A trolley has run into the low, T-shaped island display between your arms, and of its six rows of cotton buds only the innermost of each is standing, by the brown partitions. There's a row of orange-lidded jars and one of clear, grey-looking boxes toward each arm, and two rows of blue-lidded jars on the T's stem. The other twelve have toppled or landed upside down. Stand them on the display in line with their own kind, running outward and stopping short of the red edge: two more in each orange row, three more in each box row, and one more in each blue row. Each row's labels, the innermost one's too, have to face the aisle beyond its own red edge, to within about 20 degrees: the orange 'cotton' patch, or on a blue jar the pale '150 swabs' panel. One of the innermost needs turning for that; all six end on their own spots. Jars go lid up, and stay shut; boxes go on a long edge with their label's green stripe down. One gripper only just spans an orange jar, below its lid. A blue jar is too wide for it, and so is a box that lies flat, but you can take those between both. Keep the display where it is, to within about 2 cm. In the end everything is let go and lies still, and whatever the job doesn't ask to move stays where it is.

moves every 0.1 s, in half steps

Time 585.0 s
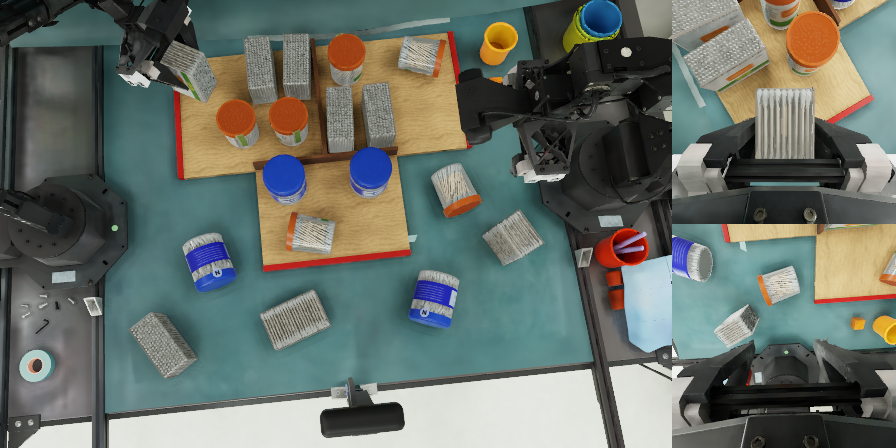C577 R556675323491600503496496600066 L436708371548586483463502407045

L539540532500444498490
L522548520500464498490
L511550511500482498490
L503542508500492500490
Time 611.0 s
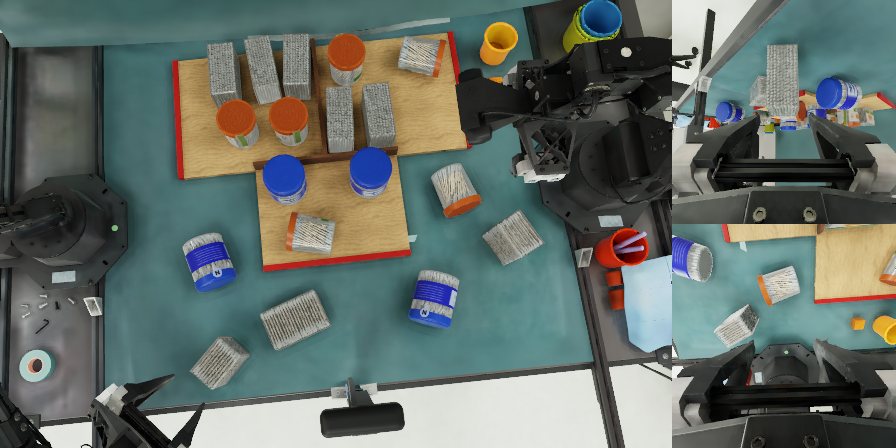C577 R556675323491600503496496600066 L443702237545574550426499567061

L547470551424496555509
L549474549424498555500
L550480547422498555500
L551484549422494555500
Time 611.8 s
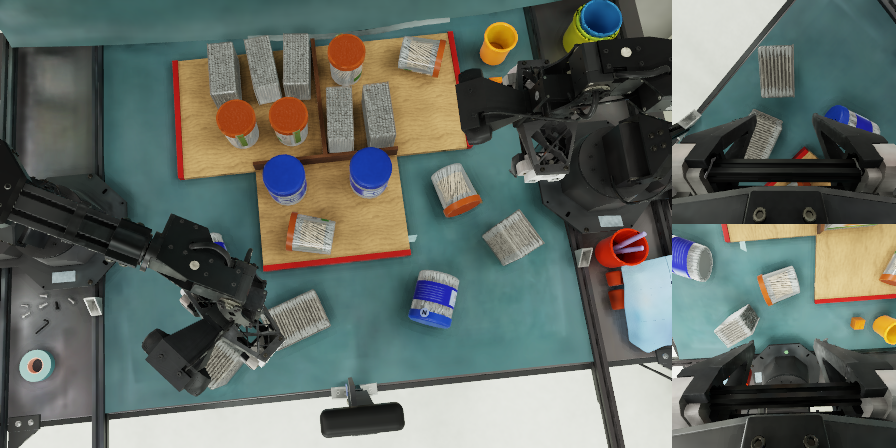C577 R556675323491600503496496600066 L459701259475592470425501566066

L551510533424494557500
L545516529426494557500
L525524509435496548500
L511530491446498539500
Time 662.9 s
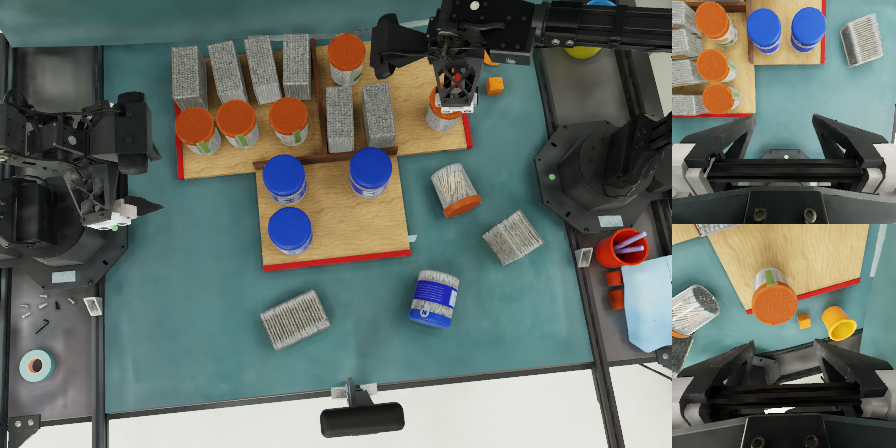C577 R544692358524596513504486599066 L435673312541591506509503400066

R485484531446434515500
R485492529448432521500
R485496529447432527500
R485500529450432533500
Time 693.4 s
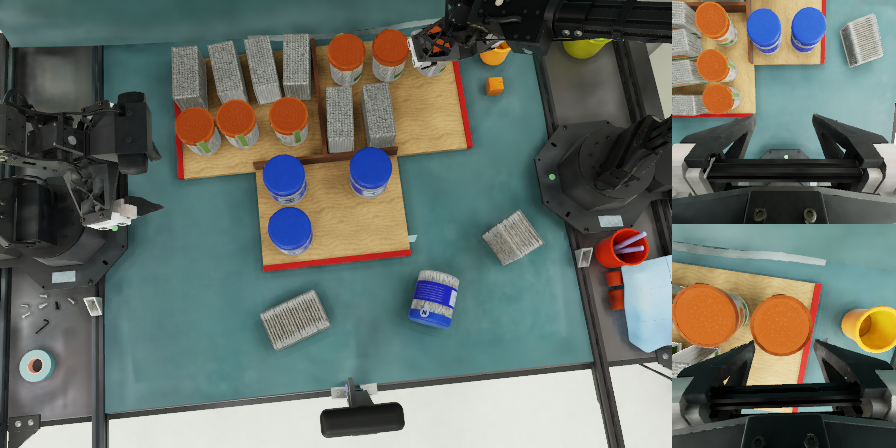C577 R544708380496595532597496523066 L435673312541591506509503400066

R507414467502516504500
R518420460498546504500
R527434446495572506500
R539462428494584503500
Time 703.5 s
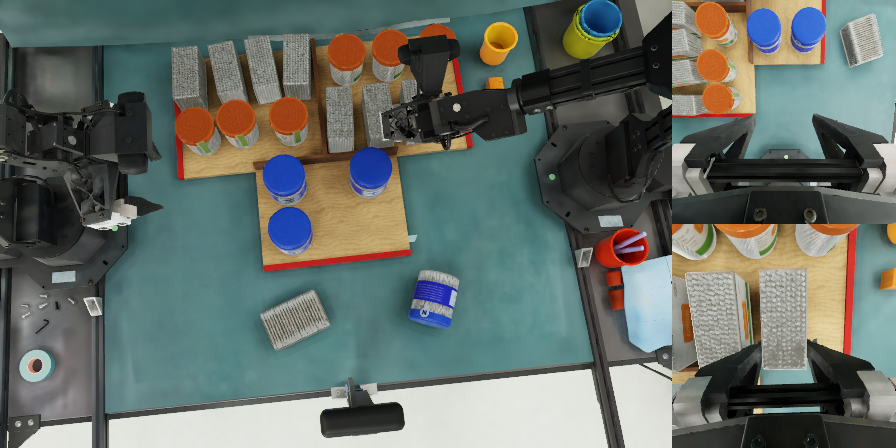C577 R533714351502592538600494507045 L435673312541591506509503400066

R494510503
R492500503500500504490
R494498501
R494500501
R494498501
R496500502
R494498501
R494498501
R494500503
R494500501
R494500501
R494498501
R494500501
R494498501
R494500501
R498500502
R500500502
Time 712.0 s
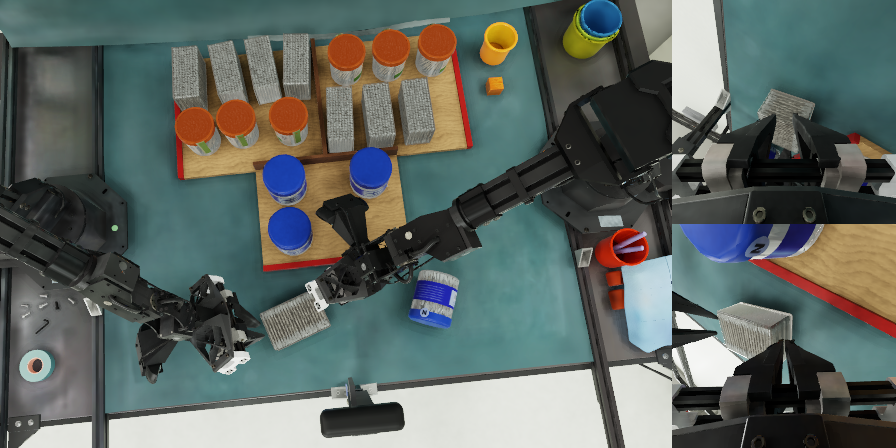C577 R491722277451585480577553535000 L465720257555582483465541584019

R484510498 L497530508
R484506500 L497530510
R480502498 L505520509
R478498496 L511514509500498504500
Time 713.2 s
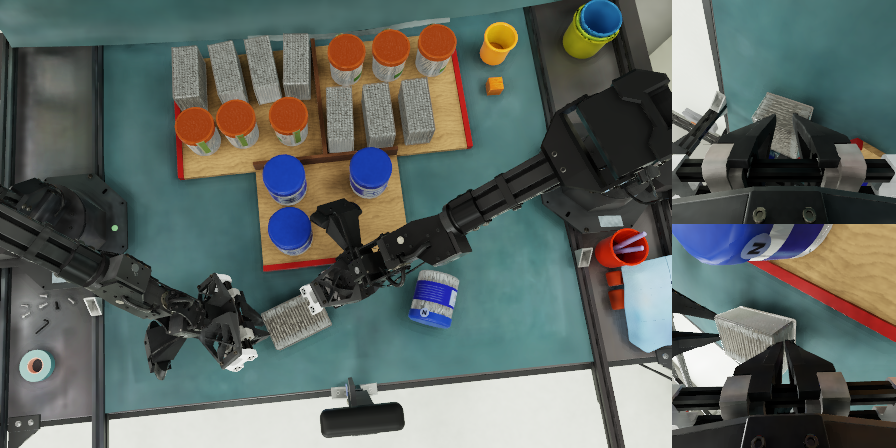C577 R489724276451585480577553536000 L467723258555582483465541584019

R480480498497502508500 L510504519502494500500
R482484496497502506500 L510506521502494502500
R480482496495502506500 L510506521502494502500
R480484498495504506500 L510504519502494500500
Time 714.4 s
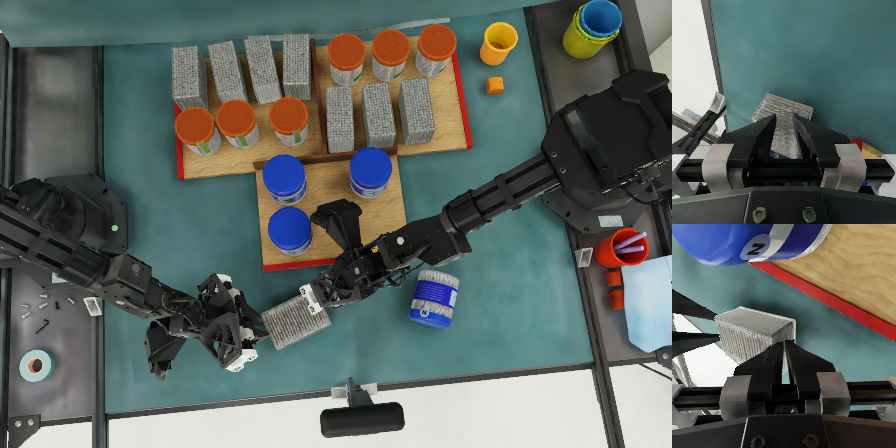C577 R489724276451585480577553535000 L467723258554582483464541584018

R484484496495502506500 L512502519502494500500
R484484496497502506500 L512502519
R484484496497502506500 L512502519
R484484496497500506500 L510504521502494500500
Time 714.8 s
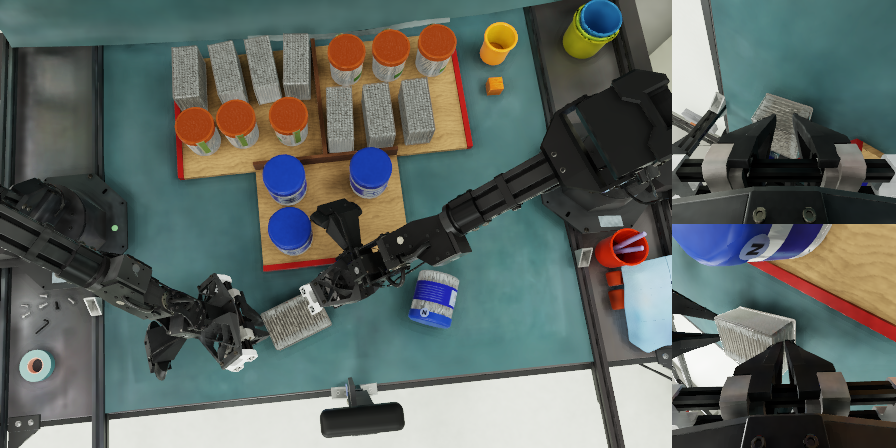C577 R489724276451585480577553535000 L467723258554582483465541584018

R482484496497500506500 L510504519
R480472496497502508500 L510498521
R480466496497502510500 L508494523
R480464494495502510500 L510488521500494498500
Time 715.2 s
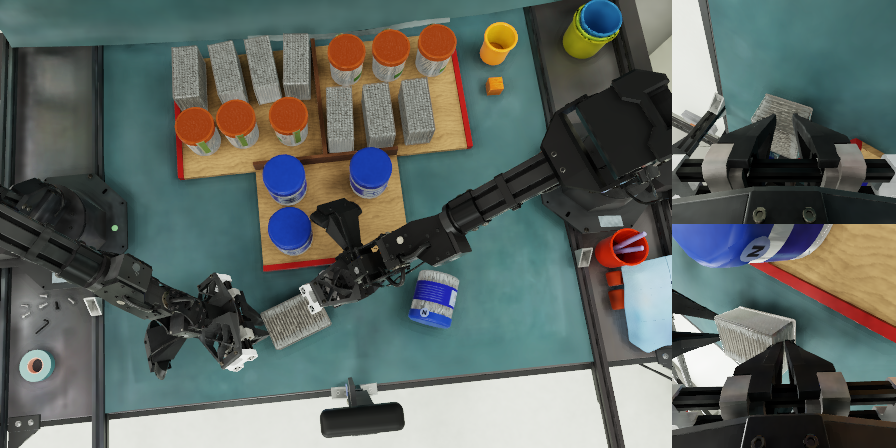C577 R489724276451585480577553535000 L467723258554583483465540585018

R480460494495502510500 L513484515498492498500
R480458494495500510500 L515480516498494496500
R480452494495500510500 L514480517498494496500
R480448494495500510500 L515474514498494496500
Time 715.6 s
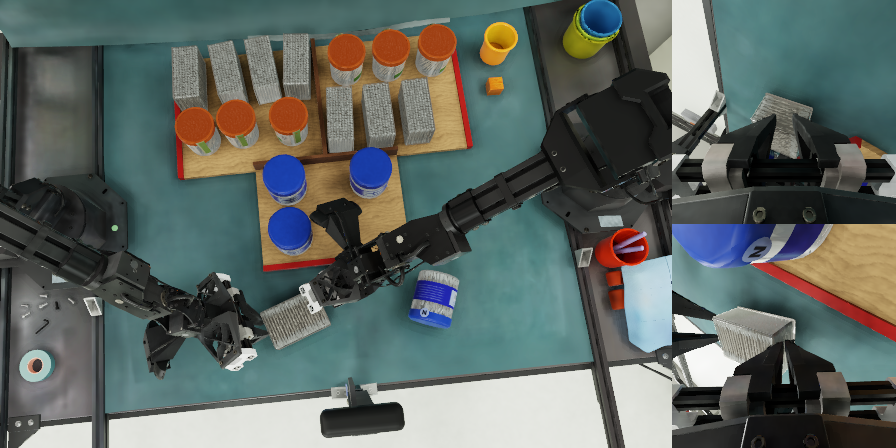C577 R489724276451585480577553535000 L467722258554583483464540584018

R481444492497500510500 L515470516498494498500
R484440496497500510500 L516462518498494498500
R486434499497502510500 L516458520498494498500
R486444499497502510500 L518466520498492496500
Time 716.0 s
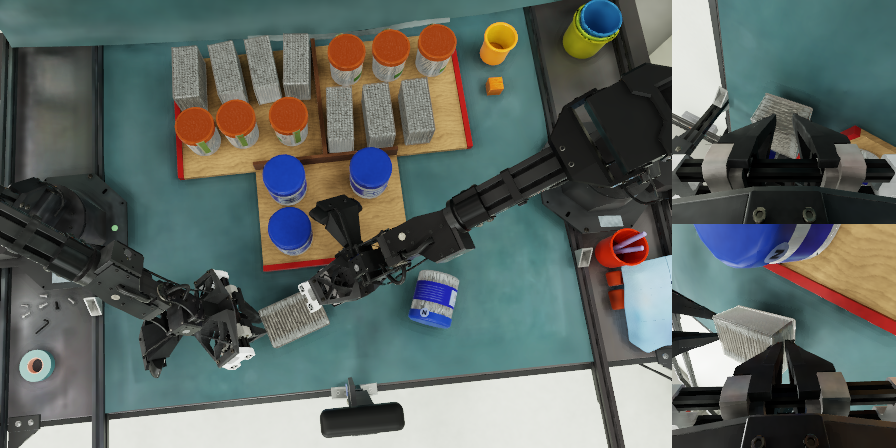C577 R489720277451585480577553535000 L466718259553583484465539585018

R484454498497502510500 L519476516498492496500
R484462496497500508500 L517486514498492496500
R485460492497500510500 L517484512496494496500
R485460492497500510500 L517484512498496496500
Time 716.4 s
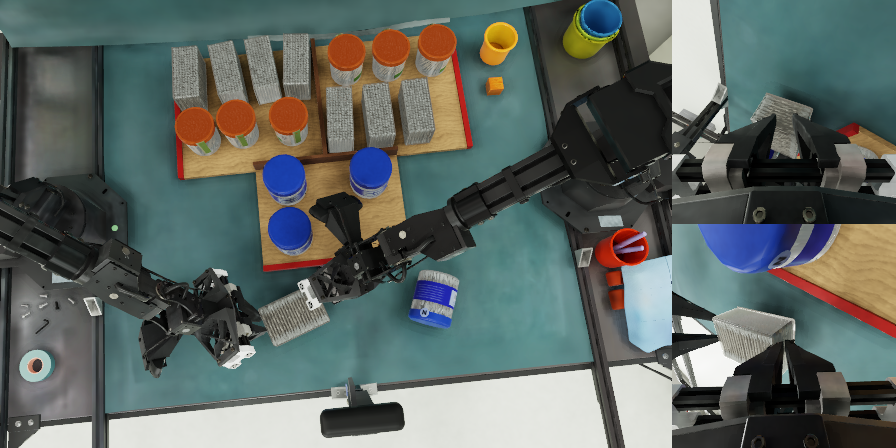C577 R488719277451585481577553535000 L467718260553583485464539585018

R485460490495500510500 L517486512498496496500
R485462490495500510500 L517484512498496496500
R485460490495500510500 L517484512498496496500
R483460490495500510500 L517486512498496496500
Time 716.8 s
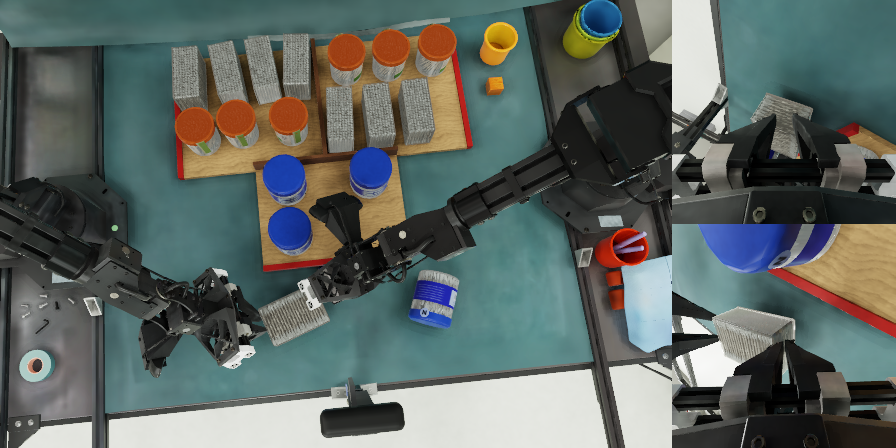C577 R488719277451585481577553535000 L467717260553583484464539585018

R485460490495500510500 L517486512498494496500
R485460492497500510500 L517486512498494496500
R485462492497500510500 L517486512498496496500
R483460492497500510500 L517486512498496496500
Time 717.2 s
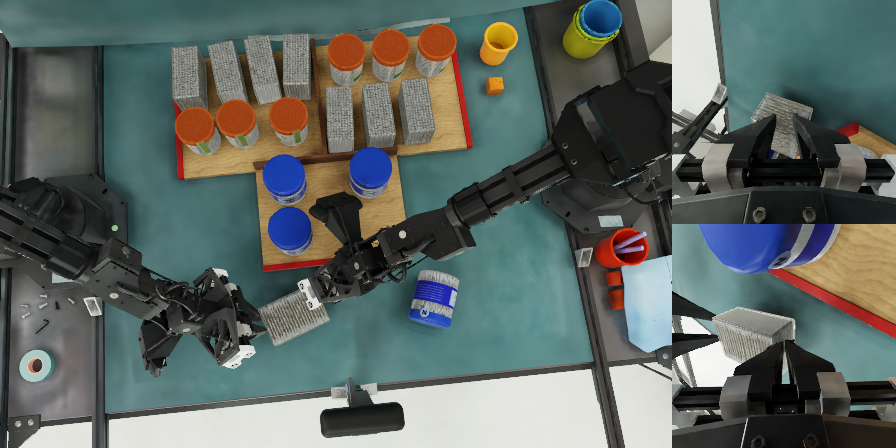C577 R489719277451585481577553535000 L467717260553583485464539585018

R485460488495500510500 L517486512498496496500
R483460490495500510500 L515486510498496496500
R500500500500500500500 L500500500500500500500
R500500500
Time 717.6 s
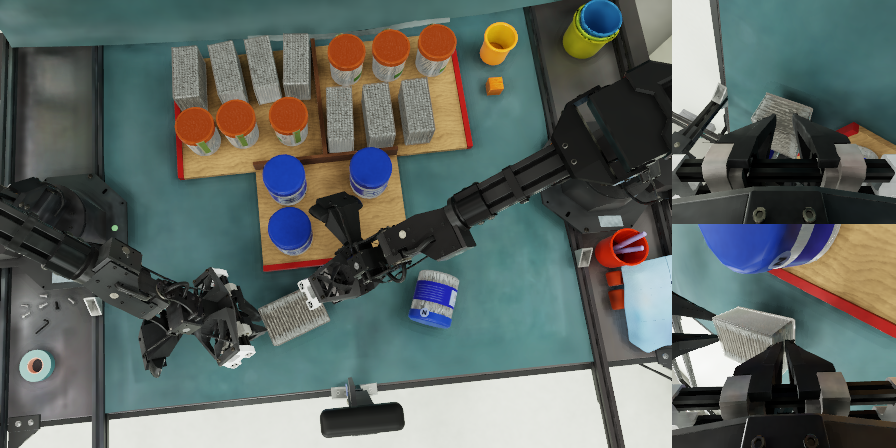C577 R489719277451585481577553535000 L467717260553583485464539585018

R498494500
R498496498
R498494498
R498494500
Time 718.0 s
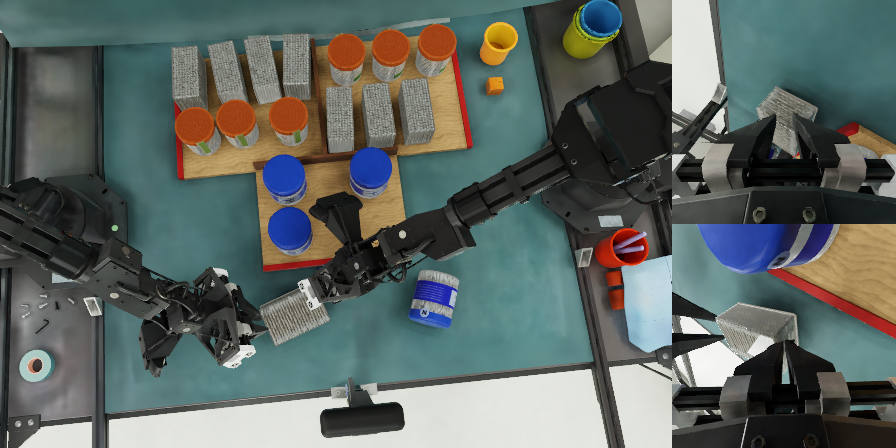C577 R489719277451585481578552535000 L467717260553583485464539585018

R498494498
R498494498
R498494498
R498502502 L498502504
R495510506 L493510509
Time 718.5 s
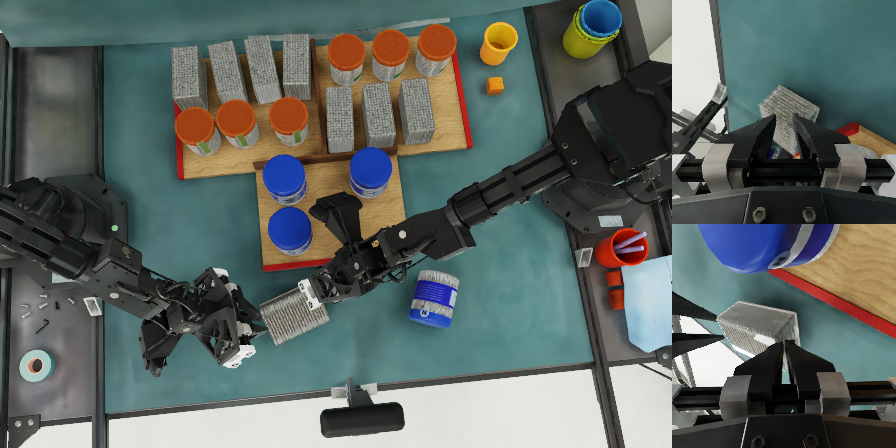C577 R489719277451585481577553536000 L467718260554583484464539585018

R495514510 L488514515
R495518514 L488516519
R494520518 L488522523
R496522520500502496500 L488526523502498504500
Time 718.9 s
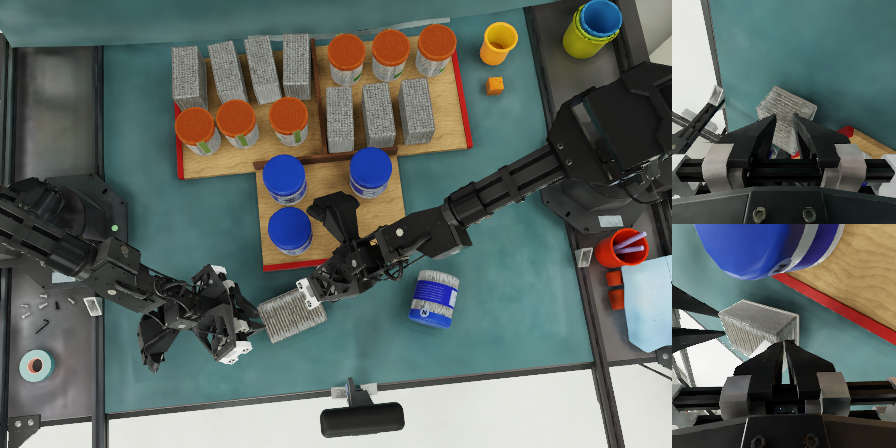C577 R488721278450585480577553536000 L465719261554583484465540585018

R506512521498504498500 L484522515
R514502521498504502500 L475522508
R518504520 L474526503502502504500
R516500518496504502500 L472532497501504506500
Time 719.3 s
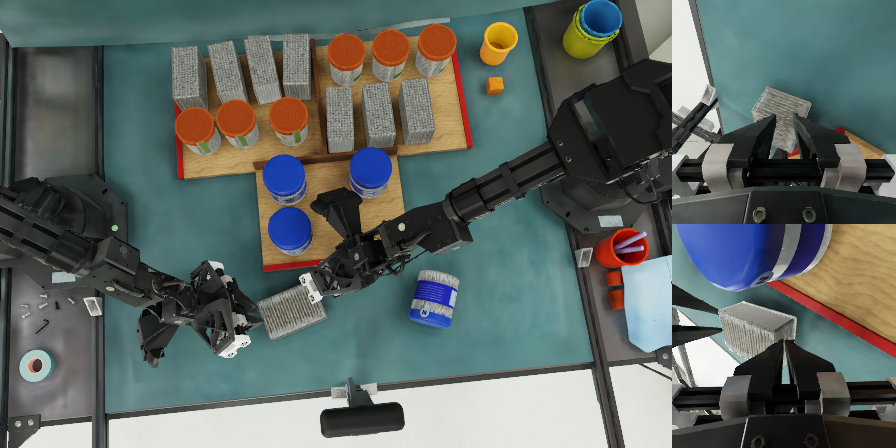C577 R489722280450584480576554535000 L464721263555582485463540584018

R513504515 L478524494500504504500
R509504515 L479520492
R507500511 L481516492502506504500
R507502509 L482516494
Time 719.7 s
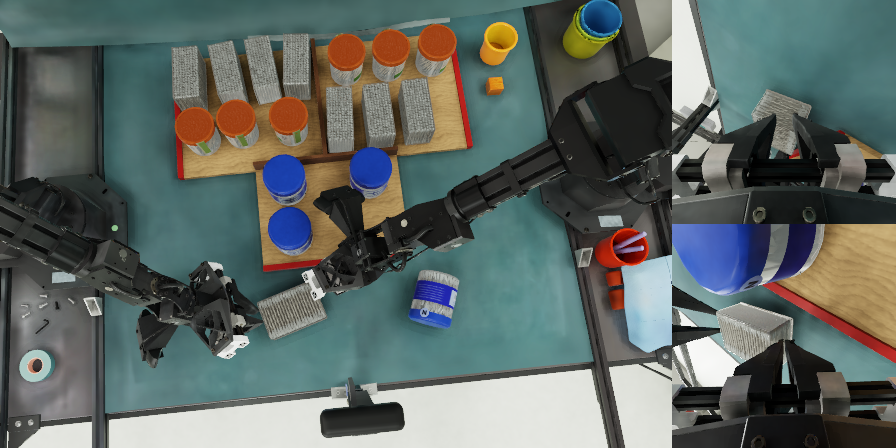C577 R489723281449583479576555534000 L464721263555582484464541584018

R507500509 L482516496
R507500509 L482516496
R509502509 L482516496
R507500509 L486514497
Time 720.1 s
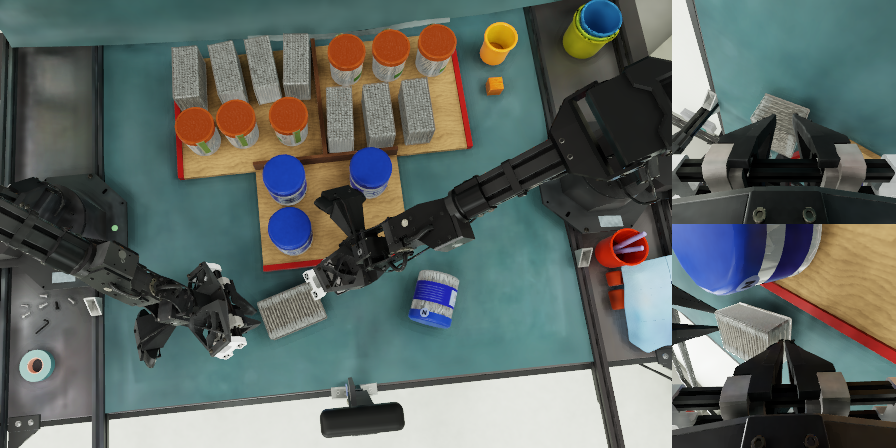C577 R490723281449584479577555534000 L463723263554583483464540584018

R505498509 L490510497
R503498506 L496504498
hold
hold
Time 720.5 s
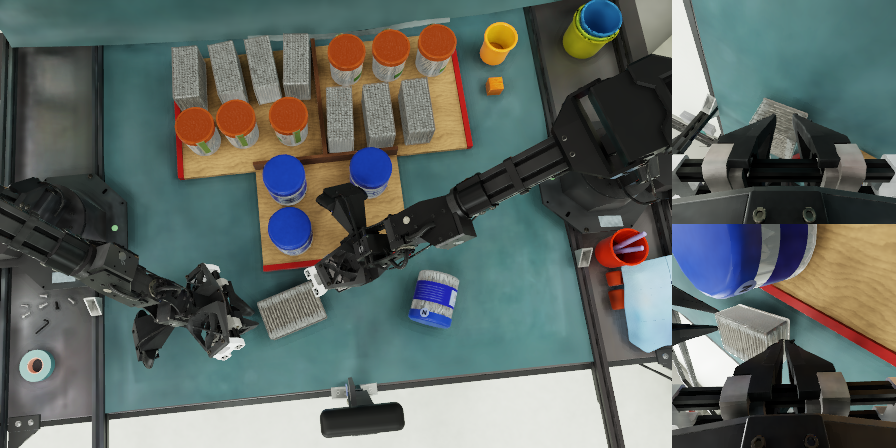C577 R490723282449584479577555533000 L462723262553583483464540584018

hold
hold
R500506498500502498500 L500500502500502498500
R500514496502504498500 L502500504500504498500
R497514494502506498500 L506500505500506498500
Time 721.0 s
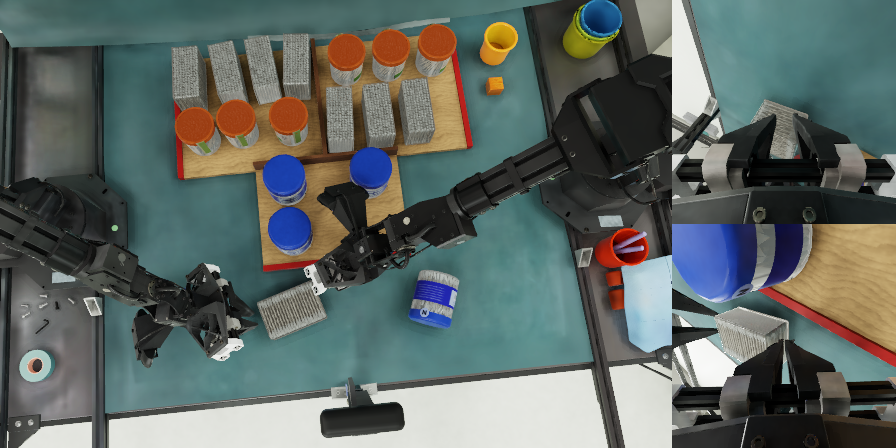C577 R490723283449584481578554531000 L461724262553583482467540585018

R493512489502504498500 L505502509500506500500
R490510483 L515498510
R488512483 L521496510498498500500
R486512483 L523494506496496498500
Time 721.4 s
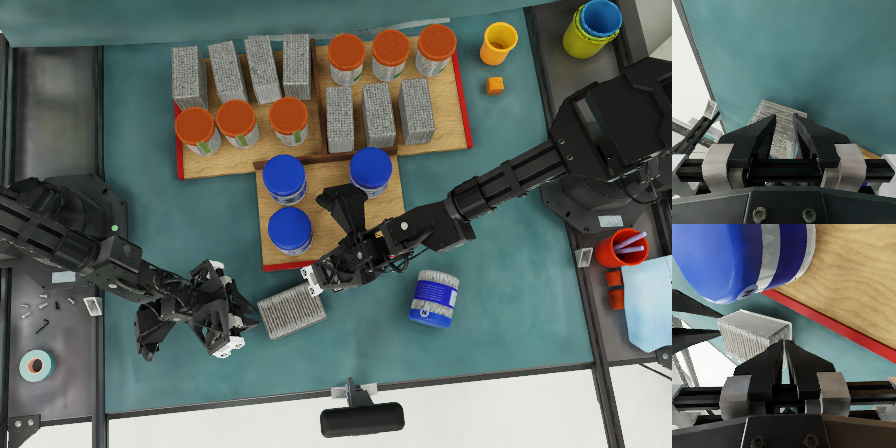C577 R489723282449584482579554530000 L462724263552583481469539587018

R485514484 L526494505496496498500
R484510482500500500500 L527492511498496496500
R482502482498500504500 L528492517498492496500
R486502483 L526490519498492496500
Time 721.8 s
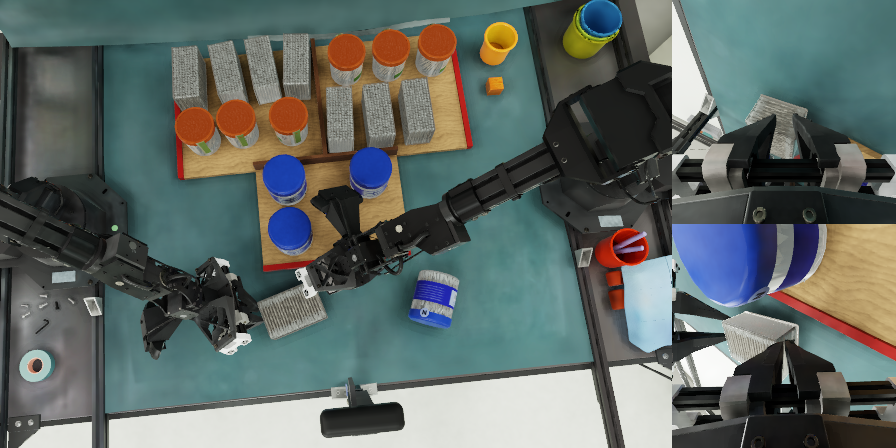C577 R487723281448584483578555529000 L464724264553583481468540586018

R487502485498498504500 L521490514498494498500
R487504485 L523490516498492498500
R489502485 L521490514498492498500
R489504487 L523488516498492496500
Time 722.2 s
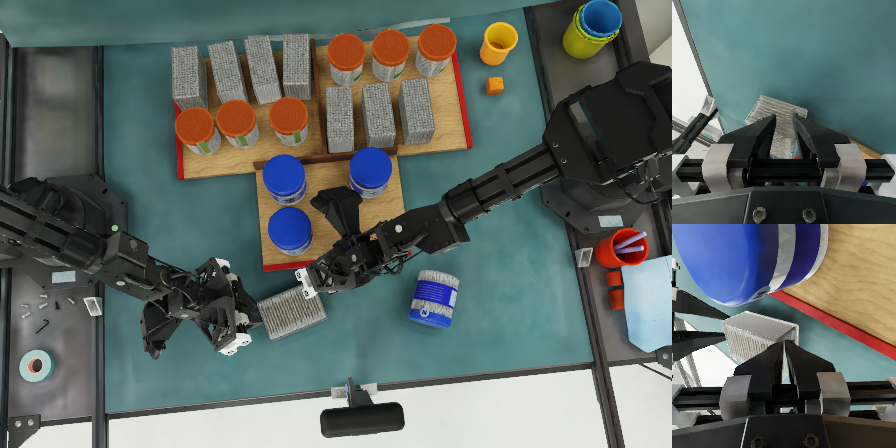C577 R487723281448584482578555530000 L464724264552583481469539586018

R489502487 L523490516498492496500
R489502487 L521490516498492496500
R489504487 L520488518500492496500
R489502485 L522488518500492496500
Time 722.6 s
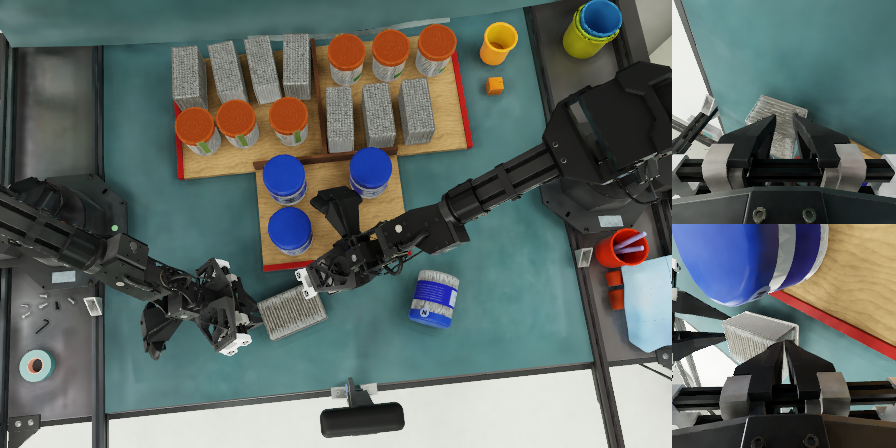C577 R487723281448584482578555530000 L464724264552583481468540586018

R489502487 L520488518500494496500
R489504487 L521490516498494496500
R489502487 L521490516498492496500
R487500487 L522488518498492496500
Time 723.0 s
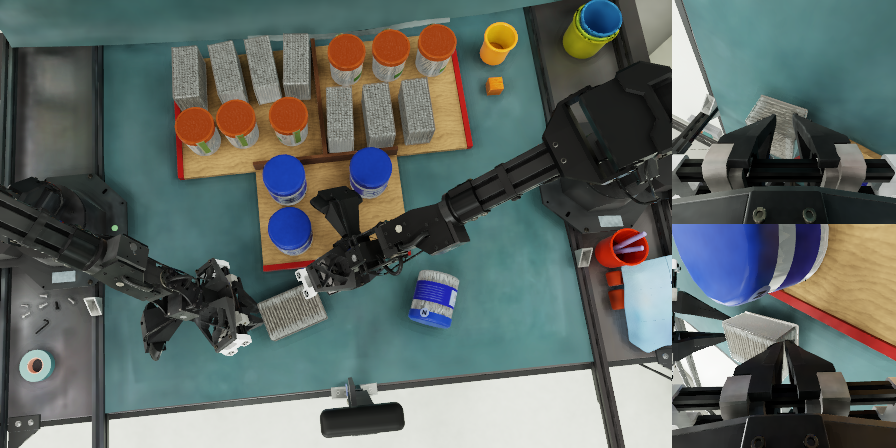C577 R487723281448584482578555530000 L465724263552583481468540586018

R489504487 L520490518500494498500
R489504487 L520488518500494498500
R489502487 L520488518498492496500
R489500489 L520488518498492496500
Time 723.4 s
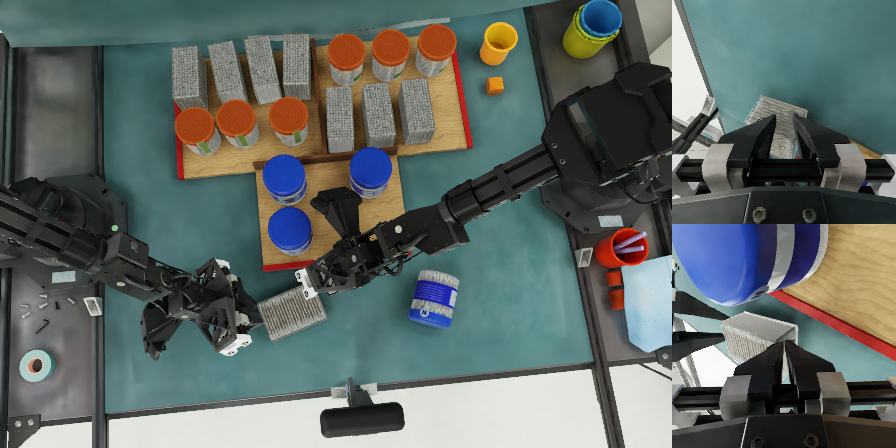C577 R487723281448584482578555530000 L464724263552583481468540586018

R489498489 L520488518500492496500
R489498489 L520490520500494496500
R489500489 L520488518500494496500
R489498489 L520490518500494496500
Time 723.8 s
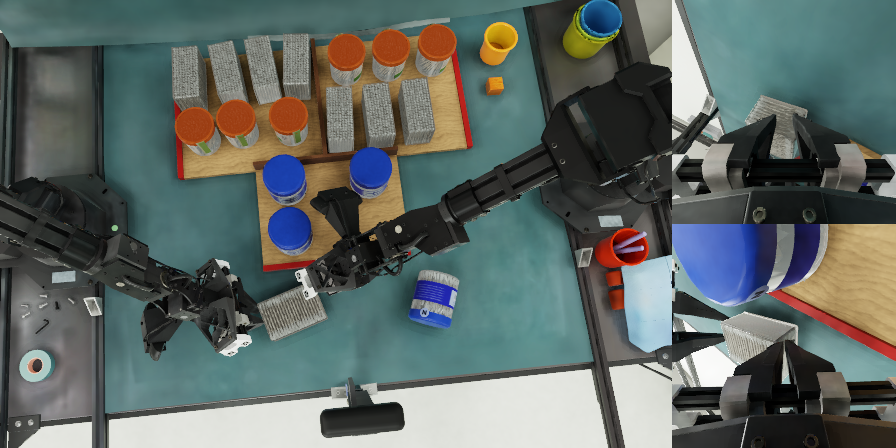C577 R487723281448584482578555530000 L465724263552583481468540586018

R489498487 L520490520500492496500
R491492487 L518486518498494496500
R493486489 L514484519500494496500
R491486489 L516480522498494496500
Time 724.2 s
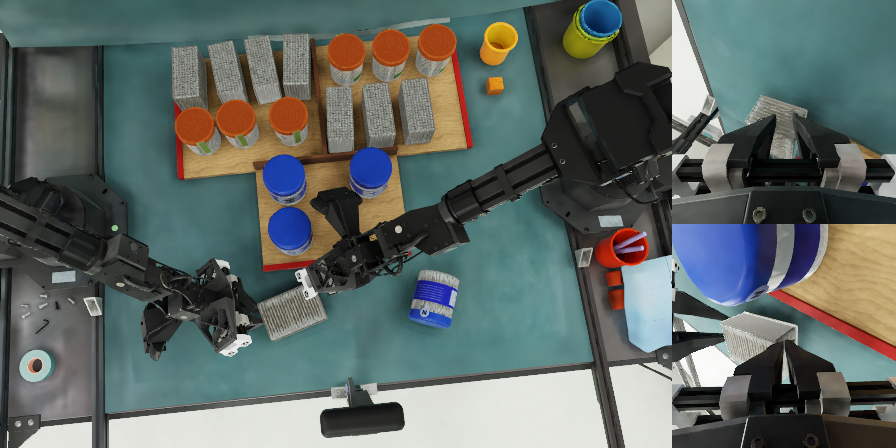C577 R487723281448584482578555530000 L464724263552583481469540586018

R489482487 L518478520498494496500
R489478487497500506500 L520476518498492496500
R487476487497500508500 L523472514497490494500
R485472486497500508500 L525470513497492494500
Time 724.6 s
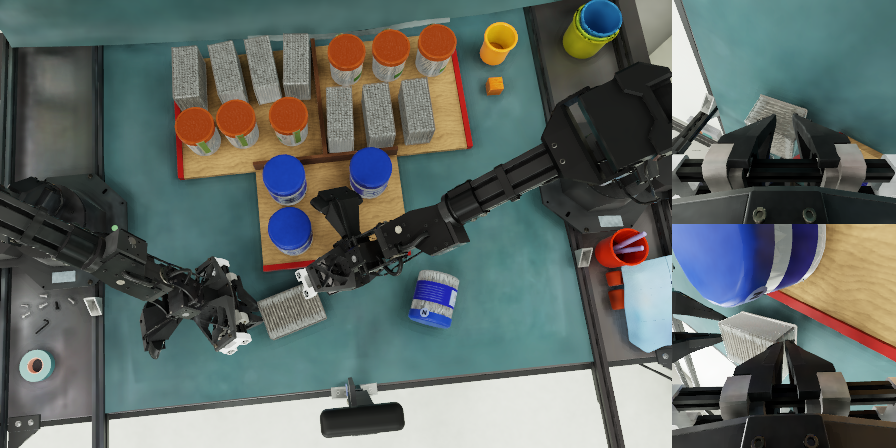C577 R487723281449584483579554530000 L464724264552583481468539586018

R485468484497498508500 L525468511497494492500
R487464485497498506500 L523466510497494492500
R485458484495498508500 L523460510497494492500
R485452486497498508500 L523454512497494494500
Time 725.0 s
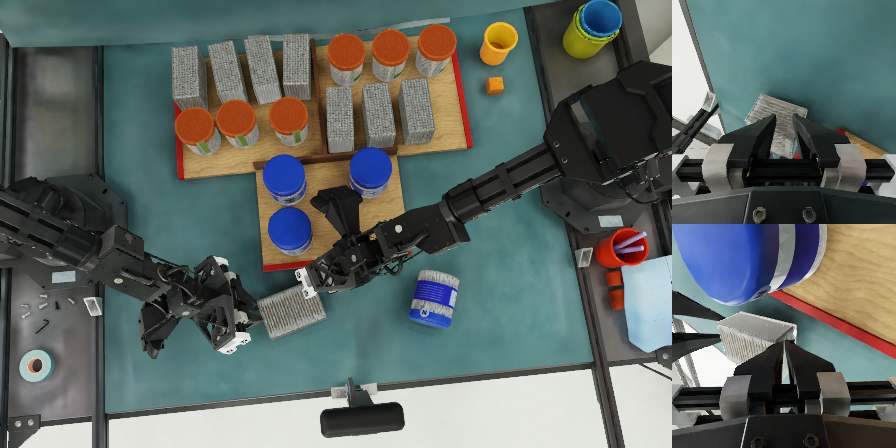C577 R487722281449584483579554530000 L464722264552583482468539587018

R485444486497498510500 L525448513497494494500
R491456489497498506500 L521464514496492496500
R495472489 L515484516498492498500
R495480489 L515490516498494498500
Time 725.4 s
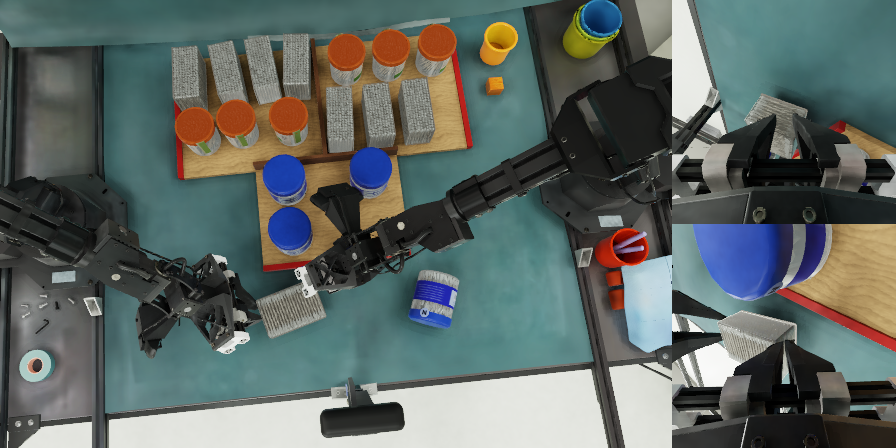C577 R487719281449584482579554530000 L464719265552584482468538587018

R493480489 L515490514498494498500
R493480489 L515488514498494496500
R493480491 L515488514498494496500
R493480489 L515490514498494496500
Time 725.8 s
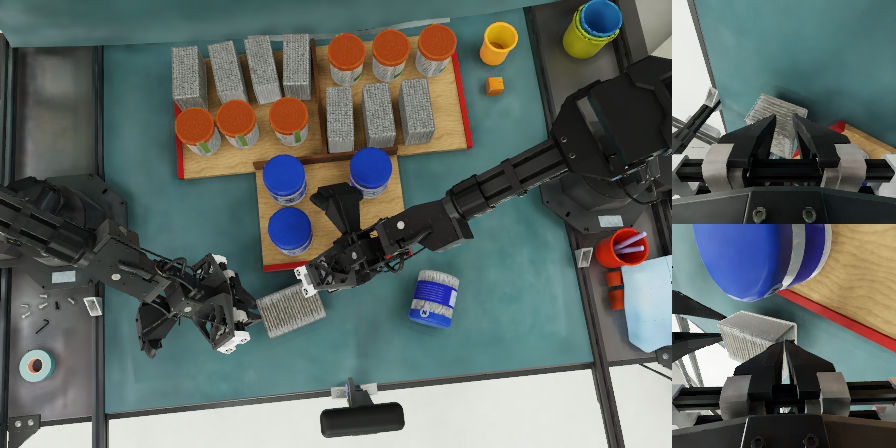C577 R487719282449584482579554530000 L464719265552584482468539586018

R493480489 L515490514498496496500
R493480489 L513490513
R493480487 L515490514498494498500
R493480487 L515488512498494496500
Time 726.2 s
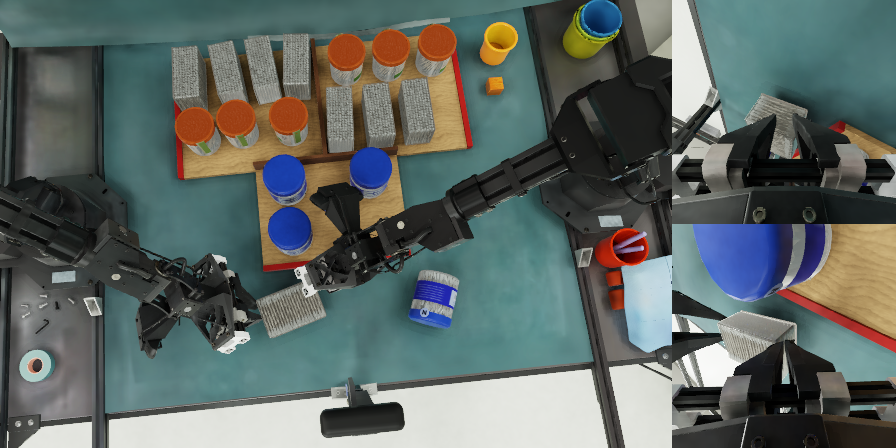C577 R487719282449584482579554530000 L464719265552584482468539586018

R493480487 L513490513498494498500
R493482489 L515488512
R495482487 L513490513
R493482489 L515490512
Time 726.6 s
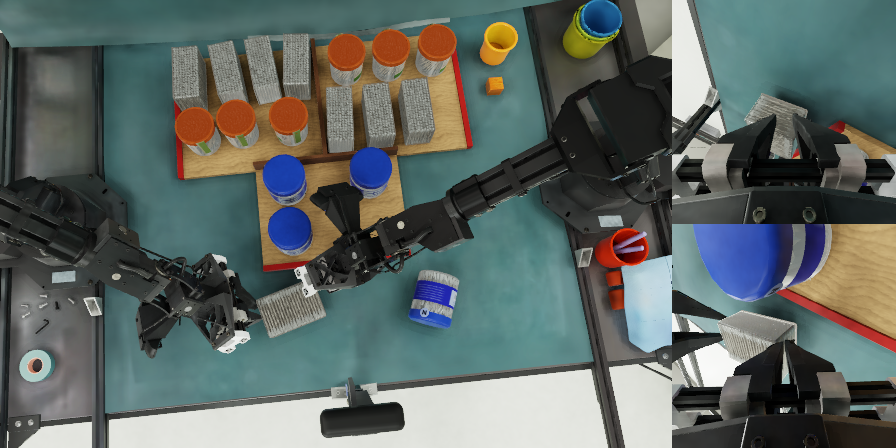C577 R487719282449584482579554530000 L464719265552584482468539586018

R493480487 L515488512
R495482487 L515490514498496496500
R493480487 L513490513
R493480489 L513490513
R500460500505500507500 L524460524503496494500
R507438509509500507500 L535428534509498493500
R521422516519500510500 L544412541517498496500
